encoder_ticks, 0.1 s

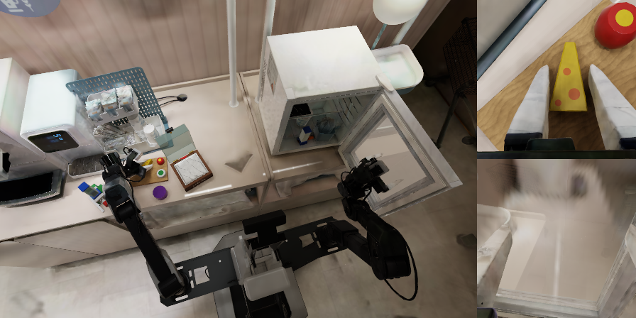R joints -10 61 -15 -45 -72 -1, 139 -531 317, 15 -99 -5, -99 -15 1, 98. L joints 17 153 -118 28 -42 54, 554 384 34, 48 -52 -71, -74 -68 0, 37. Camera -51 93 1136, 41 -12 -90, -28 -96 0
1937,2737,1874,1537,1229,2041,98,2243,3789,700,2368,1565,2663,37

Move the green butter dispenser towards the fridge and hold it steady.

1937,2737,1874,1537,1229,2041,98,2244,3783,708,2361,1563,2663,37
